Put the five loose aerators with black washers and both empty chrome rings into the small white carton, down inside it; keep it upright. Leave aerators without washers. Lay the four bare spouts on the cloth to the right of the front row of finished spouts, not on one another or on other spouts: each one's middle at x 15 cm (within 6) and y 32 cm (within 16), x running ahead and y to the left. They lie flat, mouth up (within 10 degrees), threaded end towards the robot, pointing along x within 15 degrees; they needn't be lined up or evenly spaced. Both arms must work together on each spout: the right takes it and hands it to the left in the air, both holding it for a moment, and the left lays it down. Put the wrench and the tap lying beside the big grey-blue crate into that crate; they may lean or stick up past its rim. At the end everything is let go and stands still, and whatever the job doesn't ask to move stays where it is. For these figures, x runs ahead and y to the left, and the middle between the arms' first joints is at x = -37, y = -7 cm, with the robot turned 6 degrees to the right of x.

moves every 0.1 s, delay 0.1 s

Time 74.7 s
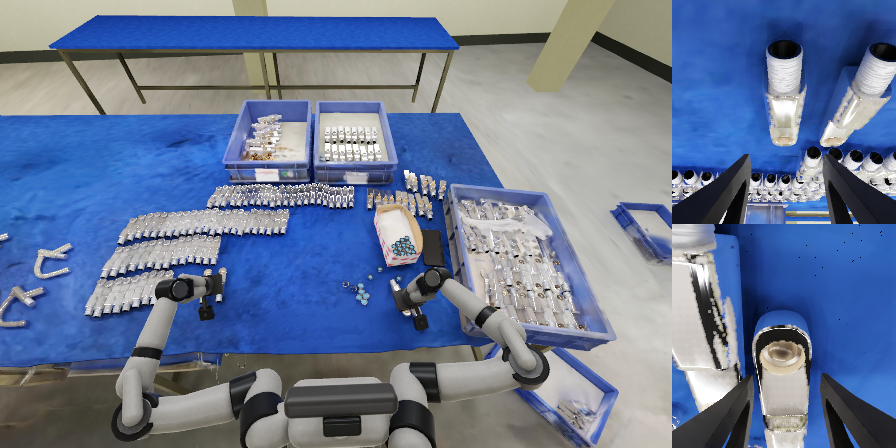C551 R564753361494599516404499471042e608675291 L393737372493586550401500485045e395690268

R499500503 L501501497
R499500503 L501502497
R499500503 L501501497
R499500503 L500501497
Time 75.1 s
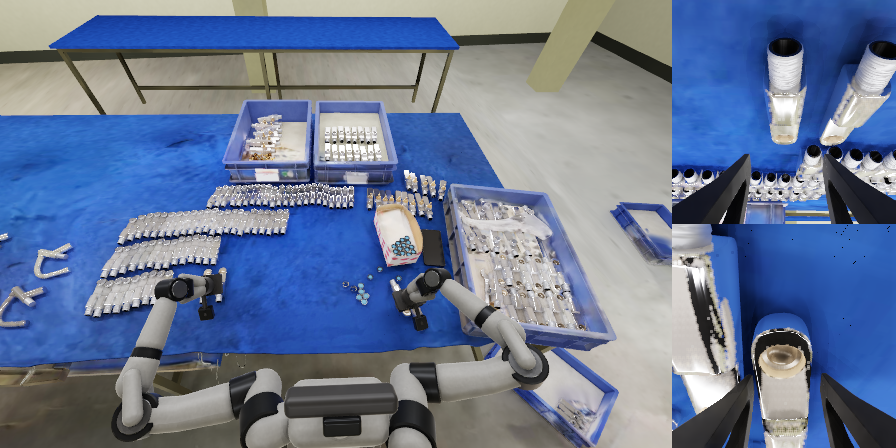C551 R564753361494599516404499471042e608675291 L393737372493587549401500485045e395690268

L500501498
hold
hold
hold
R500500500500501500460
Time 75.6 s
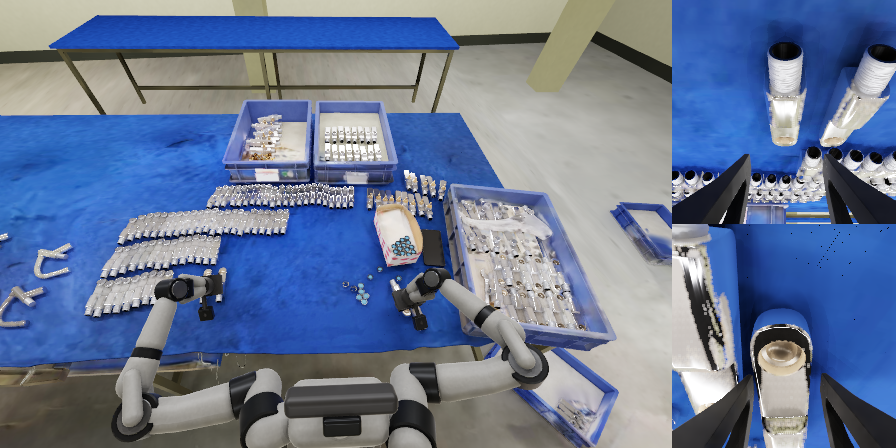C551 R564753361494598517404499471042e608675291 L393737372493587549401500485045e395690268

R500499500500501500460
R500499500500500500471
R501500500500500500472
R500500499499500500472
R500500499499500500472
hold
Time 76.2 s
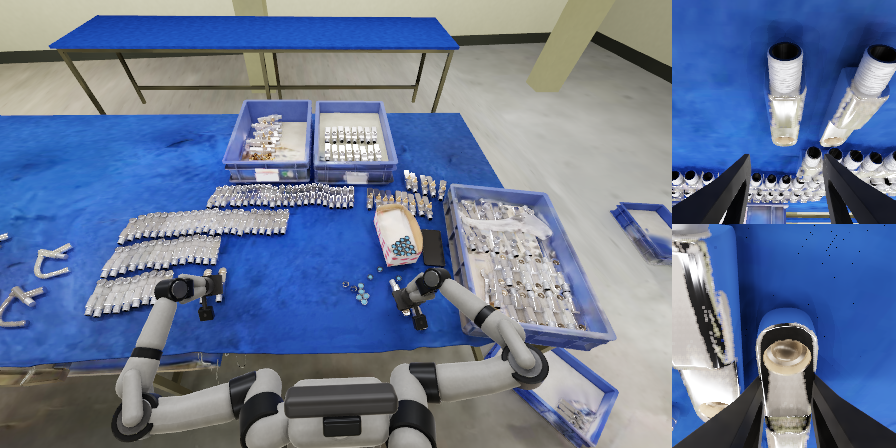C551 R564753362494598517404499471028e608675291 L393737372493587549401500485045e395690268

hold
hold
R500485500 L507497504500504502510
R500470500 L515495507500509505510
R497460506503497498490 L521493510500513507506
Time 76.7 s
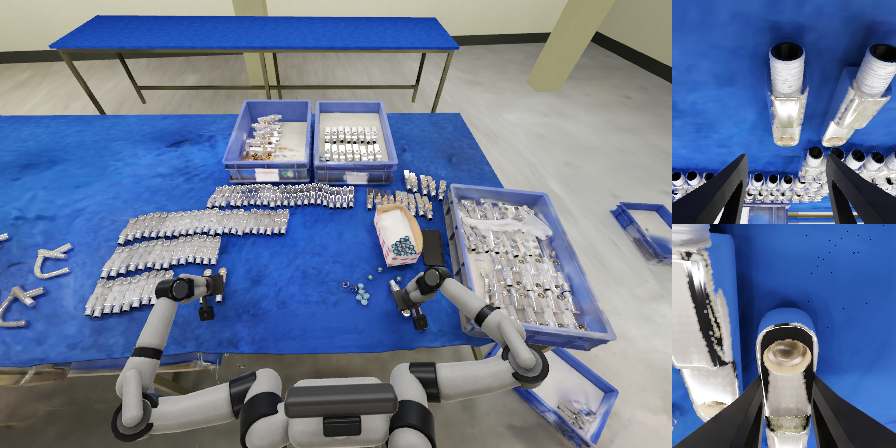C551 R564749360494599514404498471028e608673291 L396737373493587549401497490054e395688270

R492460510506495498490 L523490513500514507500
R491467508505494498490 L519490512501512506500
R483476512507489496490 L522490513501514508500
R476485516509485495490 L526490515501517509500
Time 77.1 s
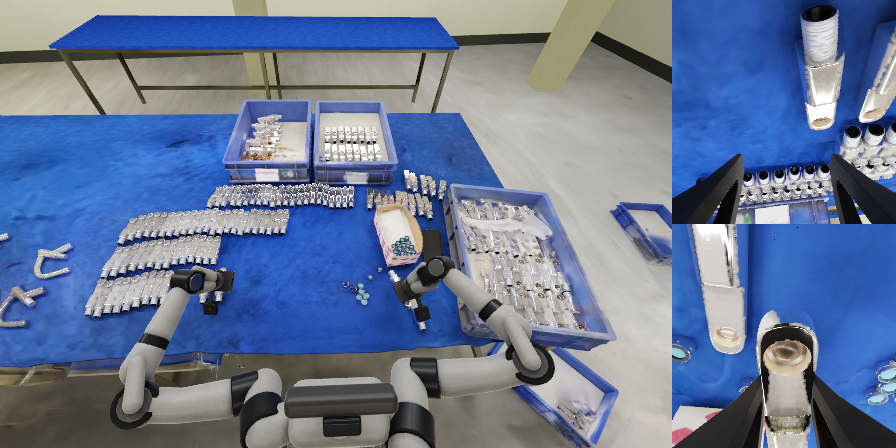C551 R560736364495598521407503464028e607669292 L403734376493587550401488508054e395682275

R472488519511483495490e490490515 L531488517500519510500
R473492517510484495490e491494514 L530487518500519510500
R473494516510484495490 L530487517500519510500
R473492517510483495490 L531488516500519510500
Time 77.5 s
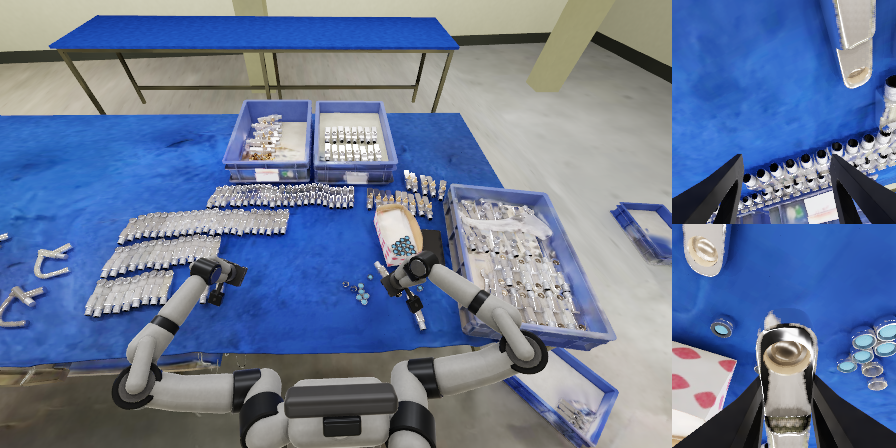C551 R550731372495594535418516446028e603664297 L414729383494586550409475533054e397674283

R471491517510483495490 L532490515501519510500
R471491518511483495490 L533490514501519509500
R470491516511483495490 L535489511502519509500
R471492514510483495490 L536488509503519509500
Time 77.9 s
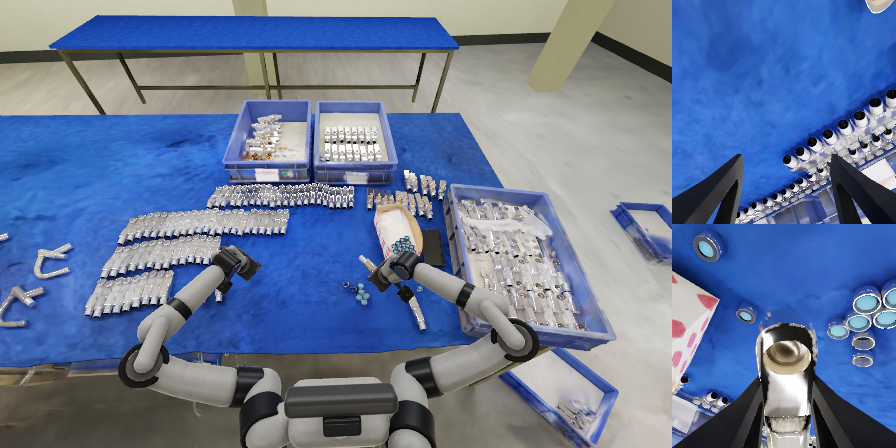C551 R539727378491588547433529432028e598660302 L426725388496585552424463554054e401666290

R471492514510483495490 L538488506504519508500
R472492514510484495490 L539488505504518507500e512476510
R480496508506489496490e493500509 L527492503503512505500e510479507
R480496507506489497490e494501508 L525491501503512505500
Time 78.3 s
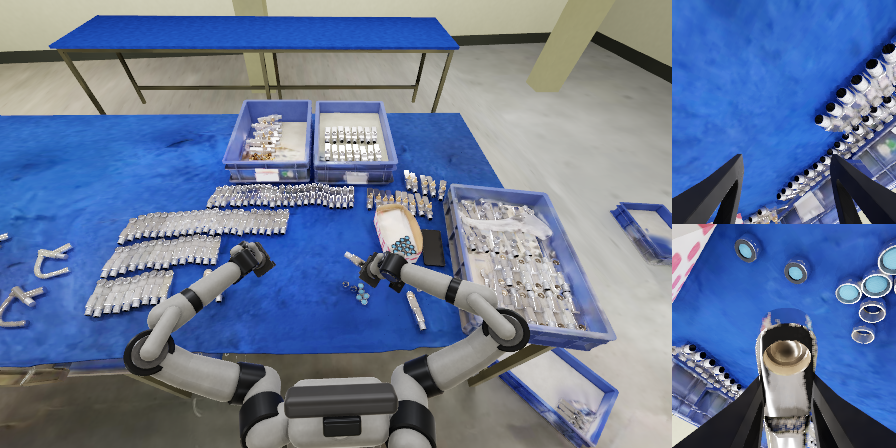C551 R529724383486582555449542425028e594657306 L440720391500582557443453567054e404659294

R479496510508488496490 L530491500504514505500
R483495510507490497490 L527495498503512504500
R480494508507489497490 L529494497504512503500
R478493510508487497490 L532491497506514503500
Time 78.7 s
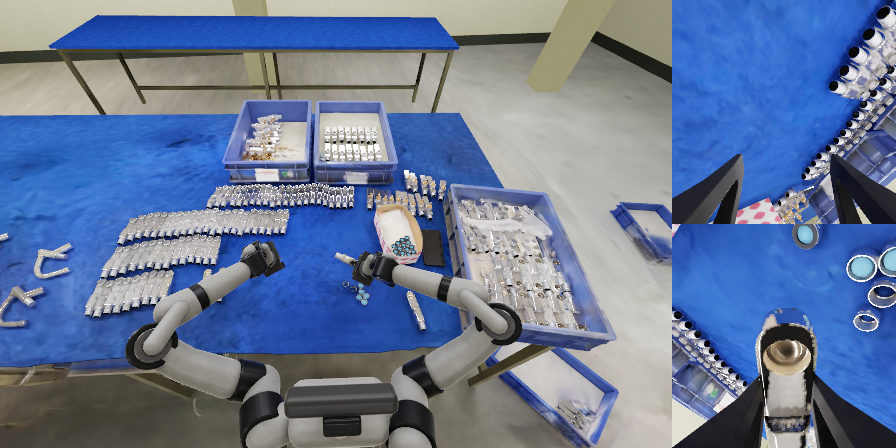C551 R523724386482578559461550422028e591657309 L449718390504579561456447572054e407654295

R479494509507488497490 L531491497505513503500e508485502
R480495508507489497490 L530492495505512503500e508485502
R479493510509488497490 L532491494506513503500
R480494509508489497490 L532493493506513503500
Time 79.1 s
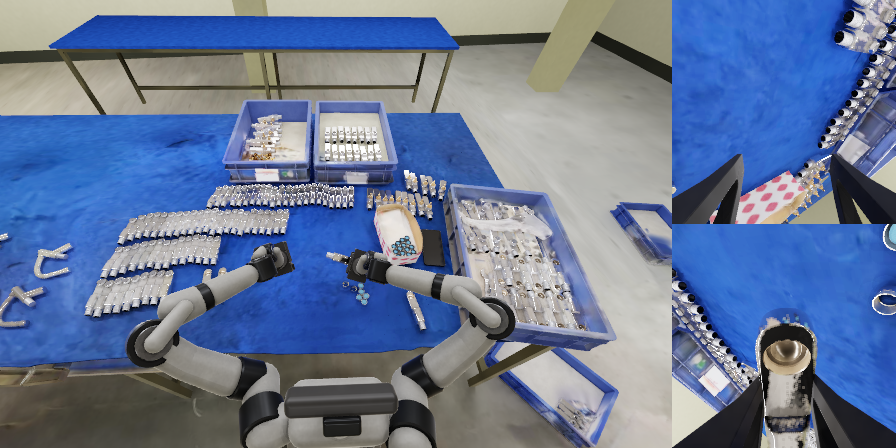C551 R514722389475573564476559423028e588655312 L462715389512575565471440575054e409651296

R481496508507489497490 L531493493506512502500
R481496509507489497490 L533491492507512502500
R482496508506490497490 L532492492506512502500
R490498505504494498490 L520496496504508501500
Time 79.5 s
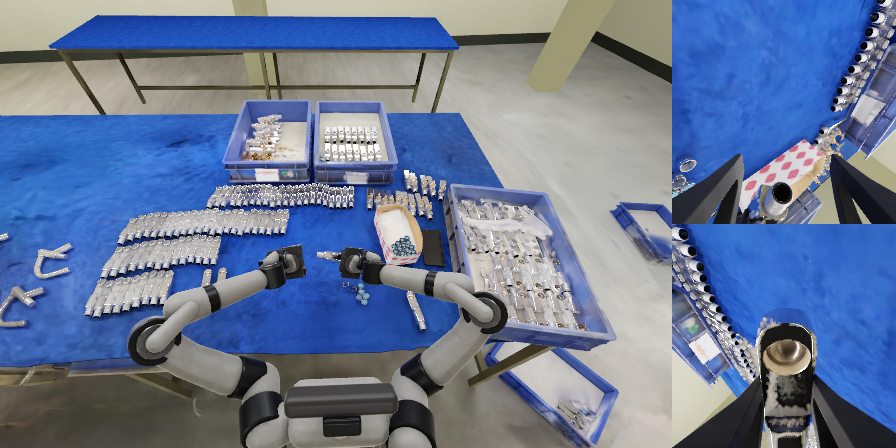C551 R507720392468568566489567426028e585654314 L474712386520570569485433573054e410649297

R491498504503494498490 L516497497503506501500
R492497505504494498490 L517497496503506501500
R491497505504495498490 L518497495503507501500
R492497504503495499490 L514498496503506500500
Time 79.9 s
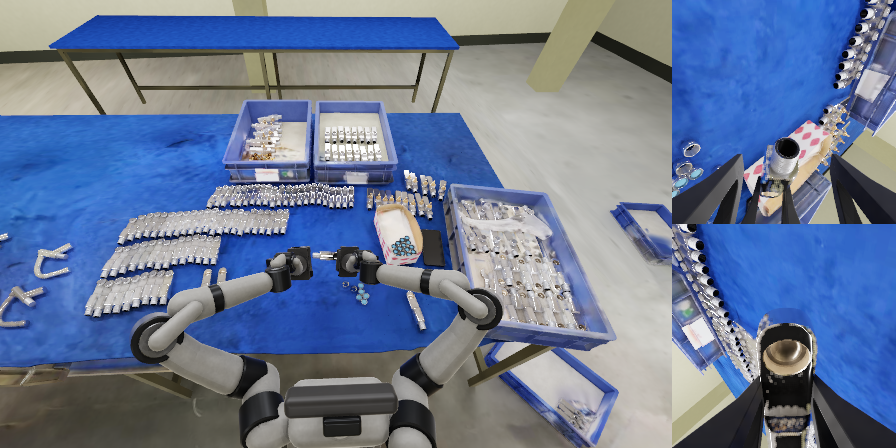C551 R504720393465566566495569428028e583653316 L480711385524568570491430571054e412648297

R493496504503496499490 L512497497503505500500
R496496504503497499490 L511497497502504500500
R496497504503497499490 L510498498501504501500
R495496503503497499490 L510498498501504501500
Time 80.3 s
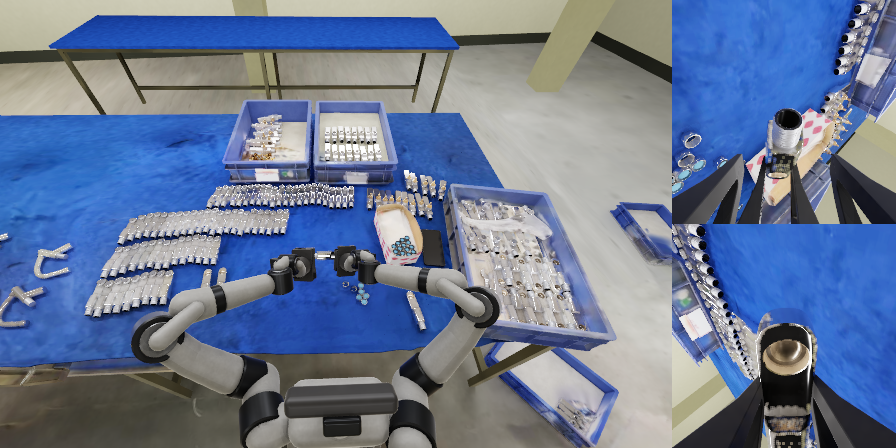C551 R502719394463564567498571430028e582653317 L483710384527566570494428569054e412647298

R495497503503497499490 L509498498502504500500e499505502
R496497503502497499490 L509498498502503500500e498507502
R498497503 L504501498
R499497502 L499504499
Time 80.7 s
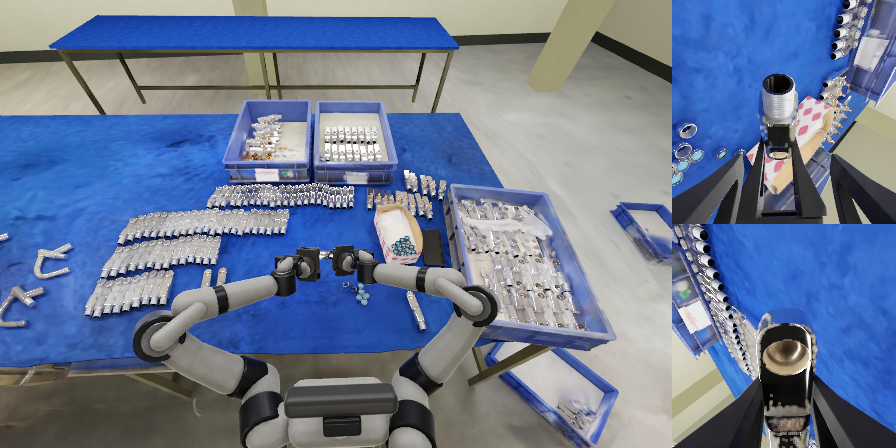C551 R501719394462564567500572431028e581653317 L487708383529563572498426567054e413648298

R499496501
R499496501
R499497501
hold
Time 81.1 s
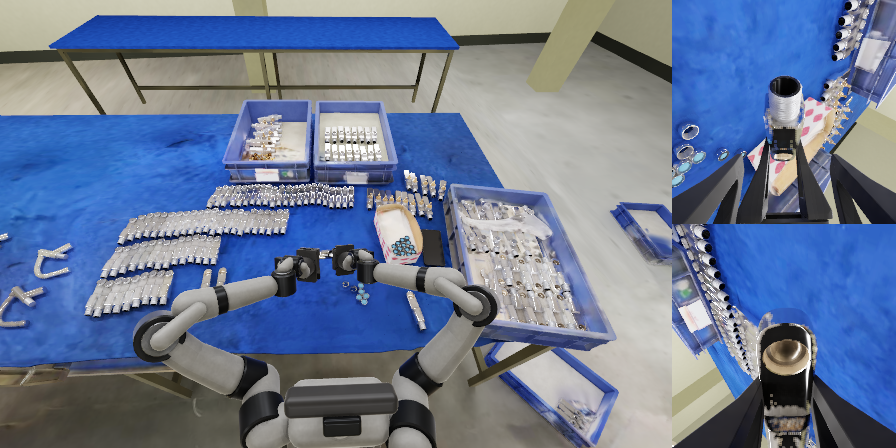C551 R500719395461563567501573432028e581652317 L486708383529564571498426567054e412648298

hold
hold
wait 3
L503507507
L506512513
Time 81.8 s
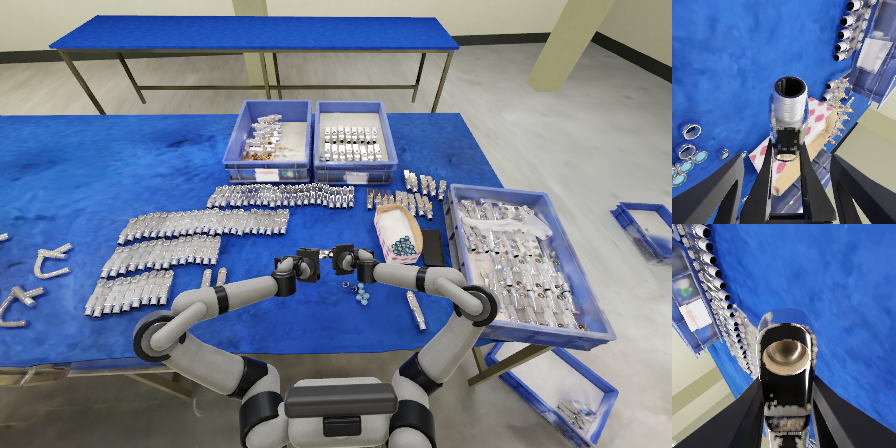C551 R500719395461563567501573432028e581652317 L486709384529564571498427568054e413648299

L508514514
L507508508
L505506507500502500500
L505505509
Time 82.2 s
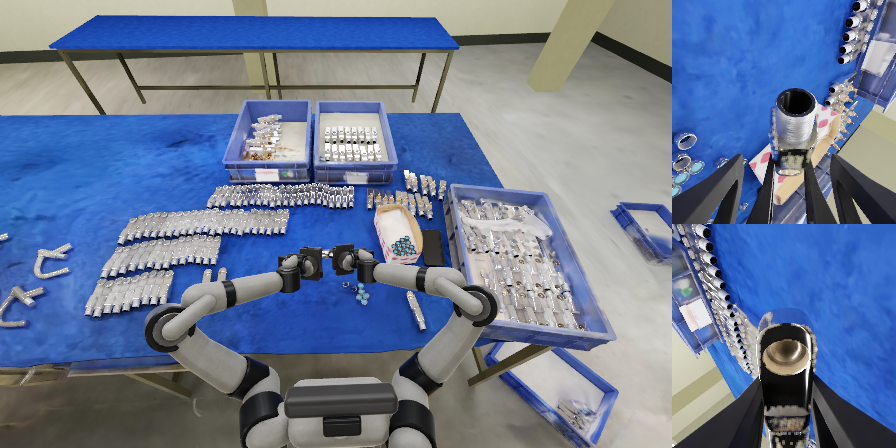C551 R500719395461563567501573432028e581652317 L489713387529565571498427568054e416649303

L504507508
L504507506
L503506506
L503505507
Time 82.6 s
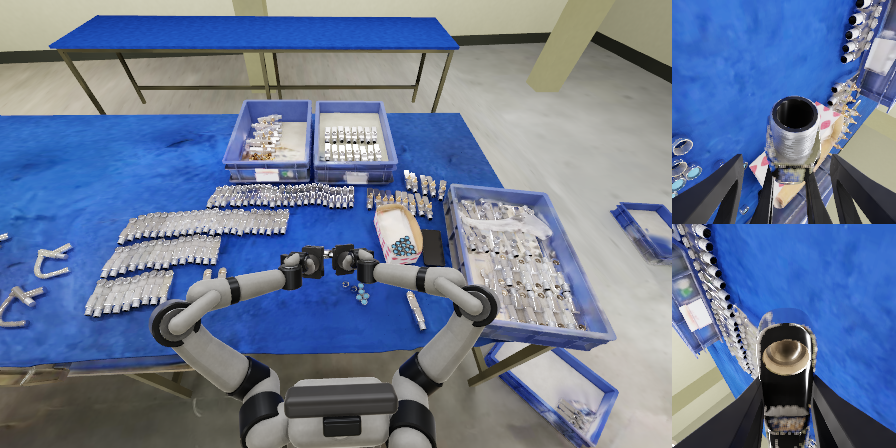C551 R500719395461563567501573432028e581652317 L490715390529565570499427568054e418649306

L504505507
L503504506
L502502504e499506503
L501501502e498506501
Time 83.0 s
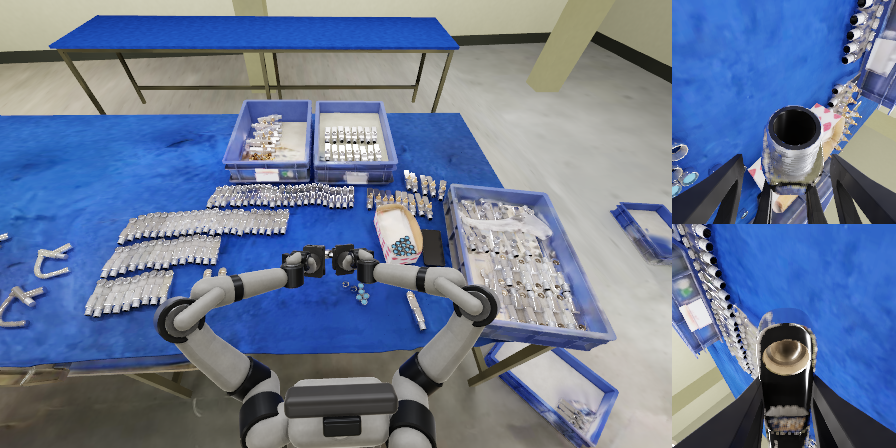C551 R500719395461563567501573432028e581652317 L490717392529565570499427568054e419650307

hold
L500498501
L500497501
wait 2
L500499501500500500460
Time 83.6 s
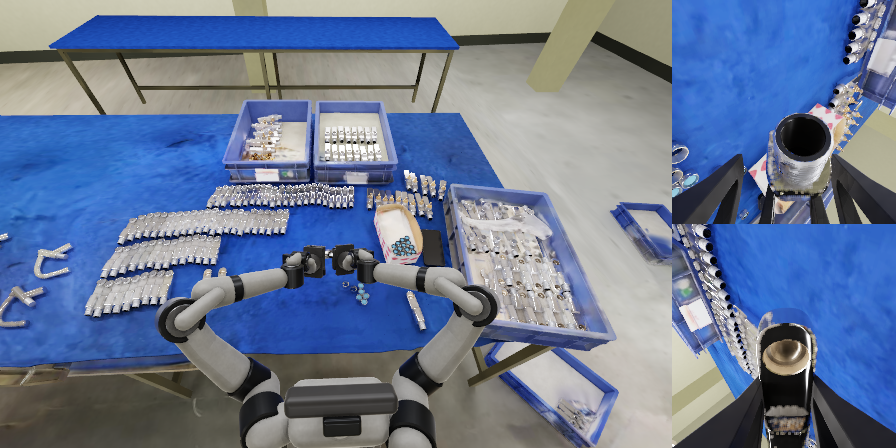C551 R500719395461563567501573432028e581652317 L491718391530565570499427568054e419651308

L500499501500500500460
L500499501500500500460
L500501499500500500472
L500501499500500500472
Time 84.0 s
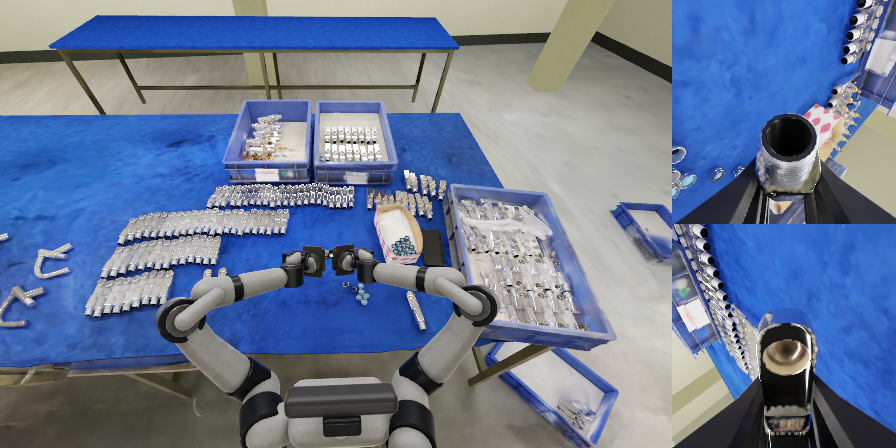C551 R500719394461564566502573431028e581652317 L490717392530565570499427568029e419651308

L500500500500500500472
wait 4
R500500501501500500516
R500500501501500500516
R500500500500500500516
R500502498
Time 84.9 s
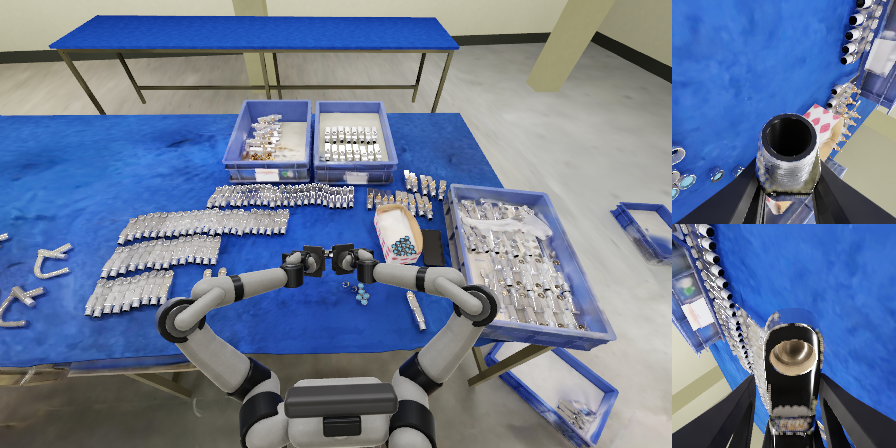C551 R500718395461562568501574433042e581652317 L490717392530565570499427568029e419651308

R500502498
R500502498
R500502498
R510494490 L485499498500499499490
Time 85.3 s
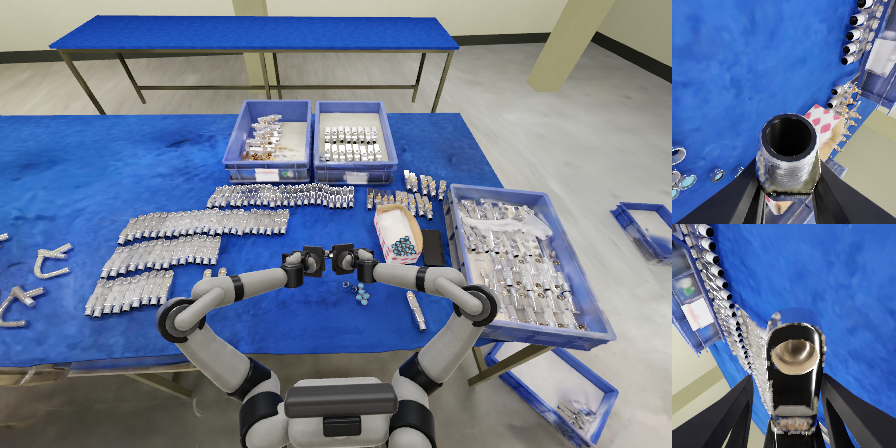C551 R500718395461563568501574432043e582652317 L490717392530565570499427568029e418651307

R520486482 L470497497
R517487487 L475495500
R522493493496507500500 L479495503499493495490
R528500490491512499500 L474497505498488493490
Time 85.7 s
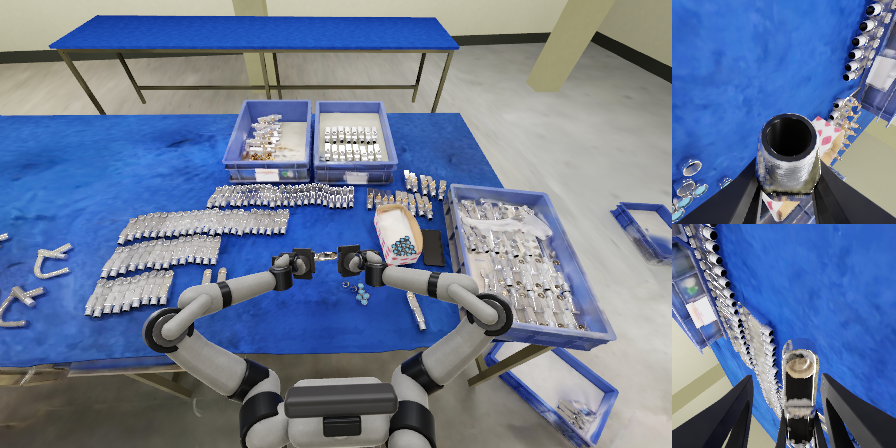C551 R505714391461563567500573431043e587651312 L481718390528566569496429570029e412653302

R523501491492509500500 L476499505498489494490
R519502495492509500500 L475503506498488493490
R524507495488513500500 L472505508496485491490
R529508495486517499500 L465505511496482490490
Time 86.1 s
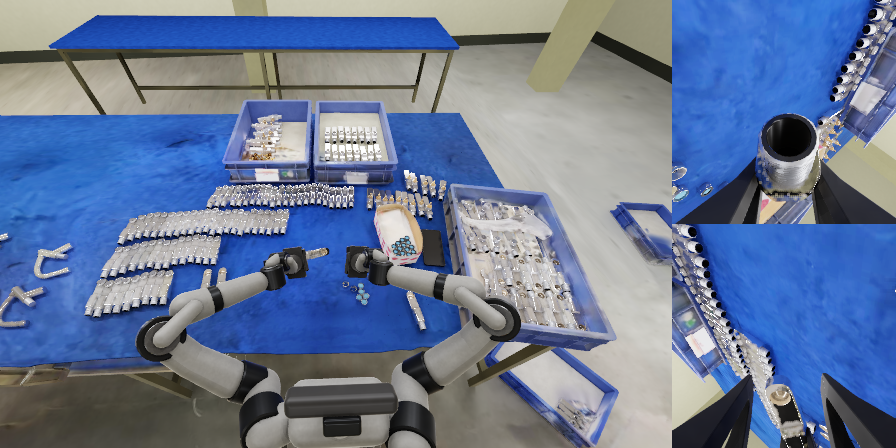C551 R515715388473573562489562422043e589651309 L471719392523567571475433570029e408657299

R528505497487517500500 L465506510496482491490
R527506495487516500500 L466506508496482491490
R527508495487516500500 L466505508496482491490
R527508493487516499500 L466506506496482490490
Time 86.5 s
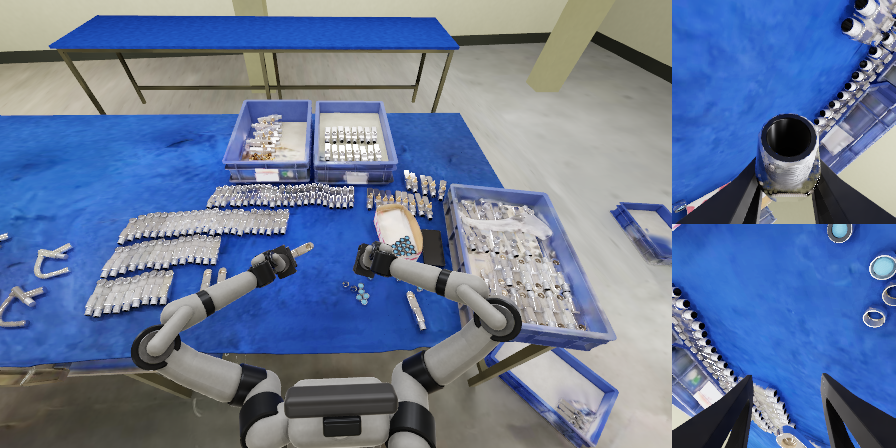C551 R526717387486584553470548417043e589650309 L458722394514569571451443566029e404663295

R527508493487516499500 L466506504495482490490
R527509491487516500500 L466507502495481491490
R526510491487516500500 L466507501496481491490
R526510489487516500500e496494502 L468508498496482491490
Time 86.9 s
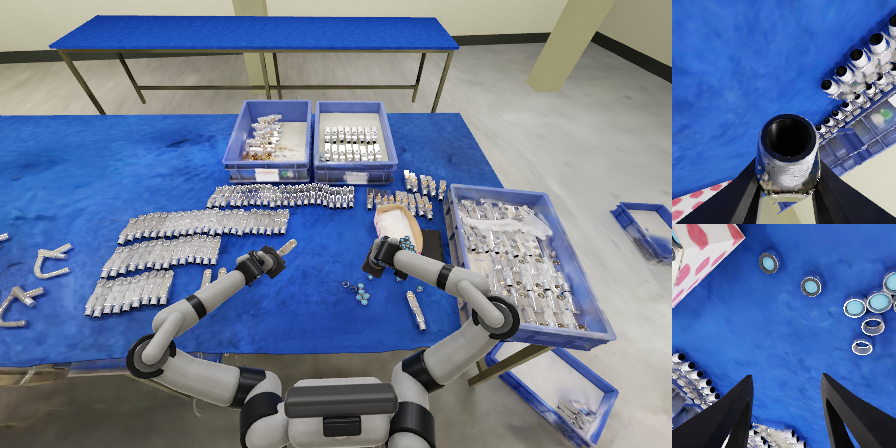C551 R536720385496591541454535418043e588649310 L447724394507572569431454556029e402667292

R526510489487516500500e496495502 L466508497495482491490
R526510488488517500500 L467509494495482491490
R526510489489517499500 L468509493496482491490
R527513486488517499500 L468510490496482490490e492508485
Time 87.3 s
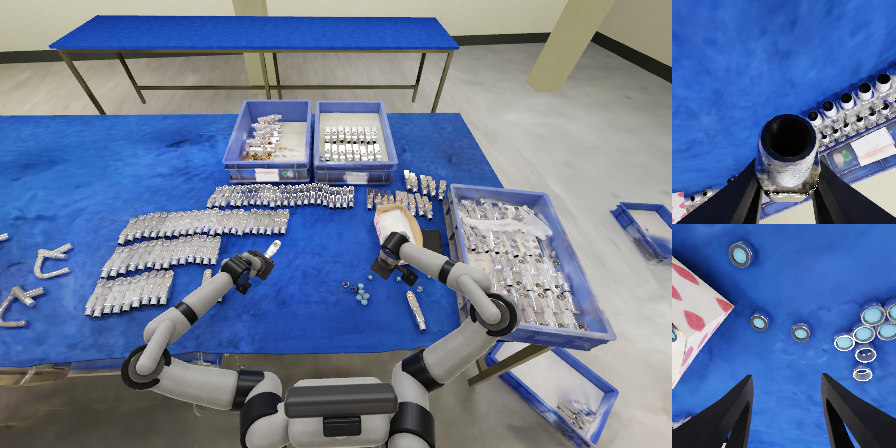C551 R547724380504597523434519427043e587648310 L434728391500577564412469537029e399672287

R527513486488517499500 L467510489495482490490e492508484
R527514484489517500500 L470505489496482491490
R526514483489517500500 L474501489497483491490
R526514482488517500500 L469504488497482491490
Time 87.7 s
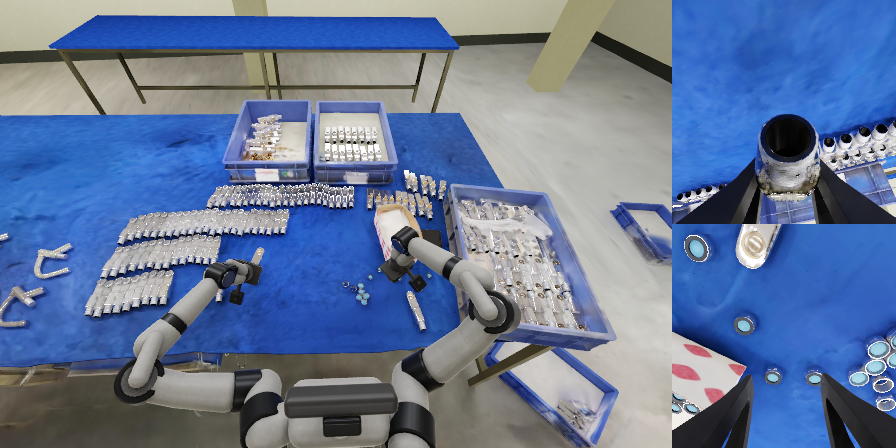C551 R556728375507599508420511441043e587648311 L424733386496581558403482519029e396676282

R526513484489517499500 L469507487496482491490
R526514483489517499500 L469512486495482491490
R524512484489515500500 L471513487496483491490
R516506491493509499500e493495505 L481509492498489494490
